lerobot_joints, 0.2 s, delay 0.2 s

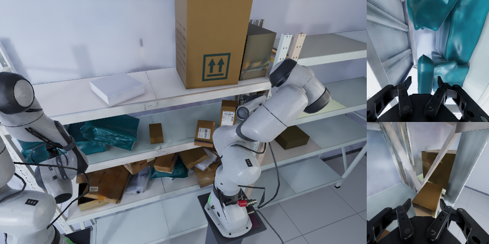R joints -94 39 52 -125 -161 142 137, 511 -821 126, 59 -66 -47, -75 -66 -1, 83. L joints -21 10 7 -172 151 89 -92, 467 379 187, 97 24 0, 0 0 -100, 77. Camera -445 -17 907, 76 -25 -61, -31 -95 0
{"right_j1.pos": -94.3, "right_j2.pos": 39.5, "right_j3.pos": 51.7, "right_j4.pos": -124.8, "right_j5.pos": -160.7, "right_j6.pos": 142.0, "right_j7.pos": 136.7, "right_grip.pos": 94, "left_j1.pos": -21.4, "left_j2.pos": 9.7, "left_j3.pos": 6.6, "left_j4.pos": -171.8, "left_j5.pos": 150.8, "left_j6.pos": 89.2, "left_j7.pos": -92.3, "left_grip.pos": 87}

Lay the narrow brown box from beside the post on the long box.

{"right_j1.pos": -92.0, "right_j2.pos": 38.9, "right_j3.pos": 51.5, "right_j4.pos": -126.9, "right_j5.pos": -154.9, "right_j6.pos": 134.5, "right_j7.pos": 136.4, "right_grip.pos": 94, "left_j1.pos": -21.4, "left_j2.pos": 9.7, "left_j3.pos": 6.6, "left_j4.pos": -171.8, "left_j5.pos": 150.8, "left_j6.pos": 89.2, "left_j7.pos": -92.3, "left_grip.pos": 86}
